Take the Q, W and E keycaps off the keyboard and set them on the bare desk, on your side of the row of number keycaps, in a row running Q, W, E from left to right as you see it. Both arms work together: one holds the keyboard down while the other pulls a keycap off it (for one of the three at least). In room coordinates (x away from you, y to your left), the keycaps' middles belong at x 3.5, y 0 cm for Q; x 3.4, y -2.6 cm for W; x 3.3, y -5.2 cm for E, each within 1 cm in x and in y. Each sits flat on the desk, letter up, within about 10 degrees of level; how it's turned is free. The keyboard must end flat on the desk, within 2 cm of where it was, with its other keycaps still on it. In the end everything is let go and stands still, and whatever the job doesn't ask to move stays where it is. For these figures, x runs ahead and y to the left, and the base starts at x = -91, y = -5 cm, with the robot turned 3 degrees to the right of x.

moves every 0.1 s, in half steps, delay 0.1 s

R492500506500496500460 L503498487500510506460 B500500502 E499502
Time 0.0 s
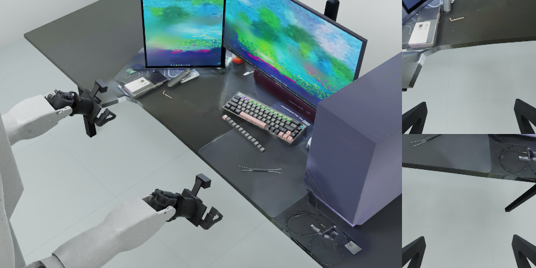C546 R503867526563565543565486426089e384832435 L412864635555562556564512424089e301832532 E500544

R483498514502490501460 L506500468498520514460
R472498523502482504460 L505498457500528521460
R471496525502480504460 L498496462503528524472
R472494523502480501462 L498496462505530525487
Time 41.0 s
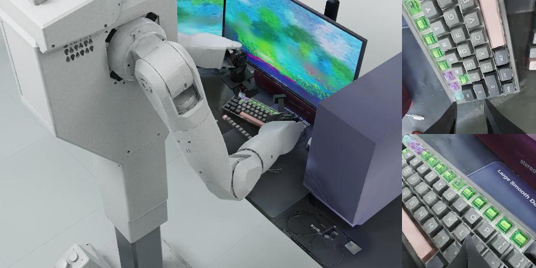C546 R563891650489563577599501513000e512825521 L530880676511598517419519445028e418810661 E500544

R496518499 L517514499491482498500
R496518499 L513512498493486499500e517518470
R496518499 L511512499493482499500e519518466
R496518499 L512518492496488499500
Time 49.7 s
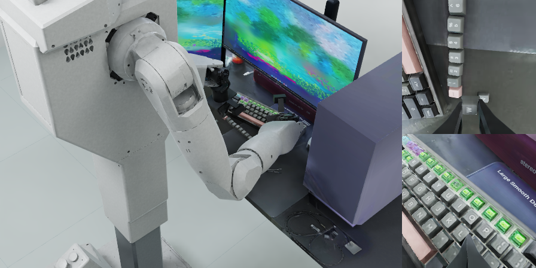C546 R563891650489562577599501513000e512825521 L513888654512599511429516432016e400822643 E500544

R497518497 L490526475
R497518497 L496520486
R496520499 L494518492e499514465
R497518497 L494516492e498514459
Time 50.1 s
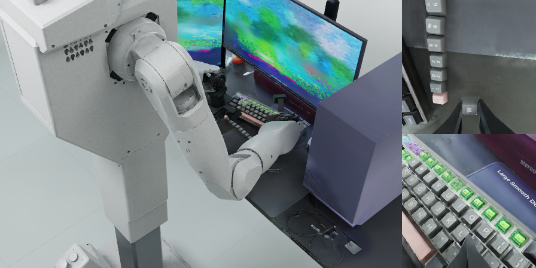C546 R563891650489562577599501513000e512825521 L511892652512599510428516432016e398824638 E500544

R497518497 L494516482
R497520497 L497516485
R497520497 L500516494
R497518497 L498514499e505508473
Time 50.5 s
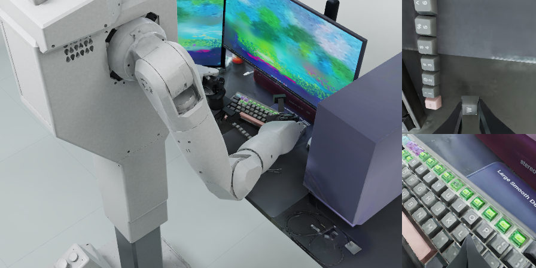C546 R563891650489562577599501513000e512825521 L510894651512599510429515432016e398826633 E500544

R497518497 L500508497e504508474
R497520497 L501506490
R497520497 L501504493
R497518497
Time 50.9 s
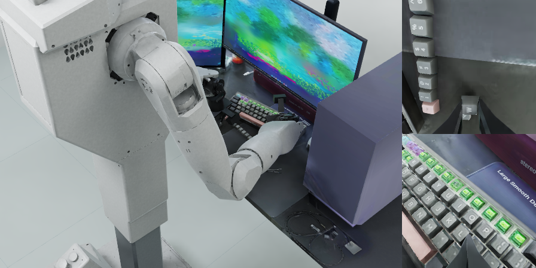C546 R563891650489562577599501513000e512825521 L510896651512599510429516432016e398827629 E500544

R496518499
R496520499
R497518497
R497518497
R497520497
R496520499
R497518497
R497518497
R496520499
R497520497 L500506500
R496518499 L502512501
R497518497 L500512500
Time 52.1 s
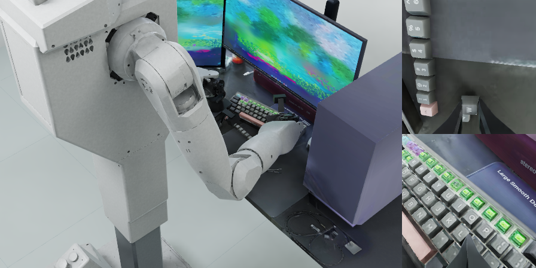C546 R563891650489562577599501513000e512825521 L510897651512599510428515432016e398827629 E500544

R497520497 L500508500
R497520497 L501504498500500500514e504504483
R496518499 L501500498500500500513e505504485
R497518497 L501502493497500500511
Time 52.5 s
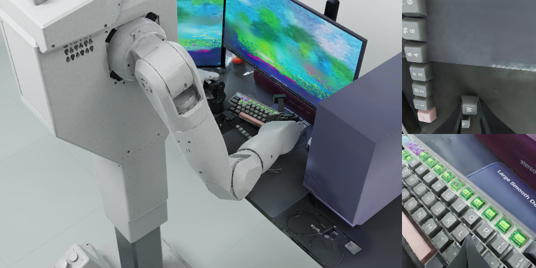C546 R563891650489562577599501513000e512825521 L511898651512599511428516433022e399828628 E500544

R497518497
R497520497
R497518497
R496518499
R497520497 L498492499
R497520497 L497484500
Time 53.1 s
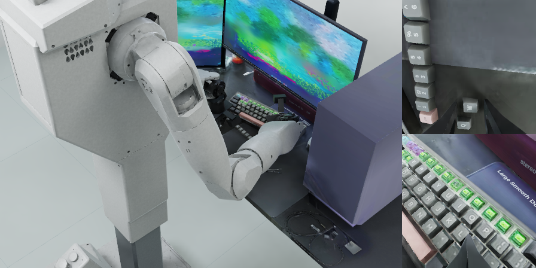C546 R563891650489562577599501513000e512825521 L511898650512599510428515432027e399828627 E500544

R496518499 L500470503
R496518499 L502456504e494500498
R497520497 L522436527504494498500e517500504
R497520497 L545420546504490498500
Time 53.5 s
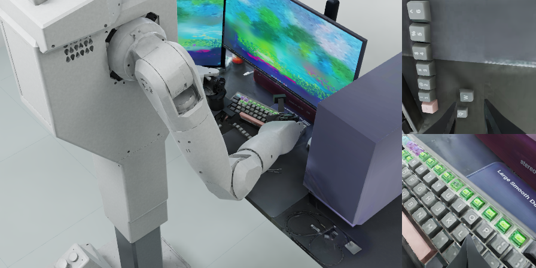C546 R563891650489562577599501513000e512825521 L510892650510599508428513432027e400828628 E500544

R497518497 L562436553503490497500
R497518497 L573454565505492494500
R496518499 L566474561503492497500
R496520499 L541486535e548498493
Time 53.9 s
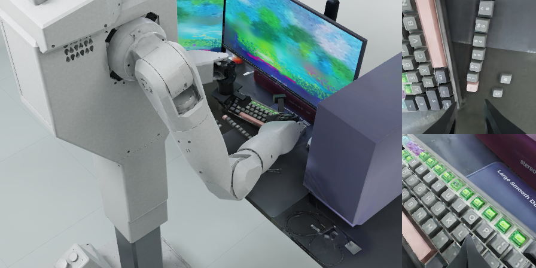C546 R563891650489562577599501513000e512825521 L520883660510599510432514428027e409827632 E500544

R497520497 L542492533501494498500e550500487
R497518497 L551500533501492498500
R496518499 L555502537503494500500
R497518497 L550490534
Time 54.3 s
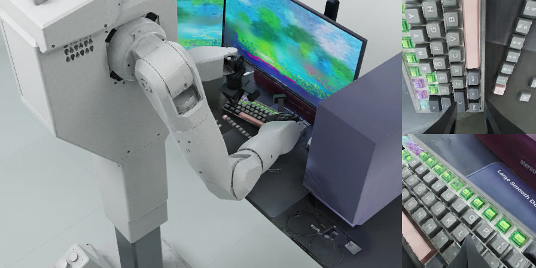C546 R563891650489562577599501513000e512825521 L527884667508599510436513424027e419826631 E500544

R497520497 L543490529503498497500
R497518497 L535500524501496498500
R496518499 L528504519
R497520497 L525502514500498500500e534496487
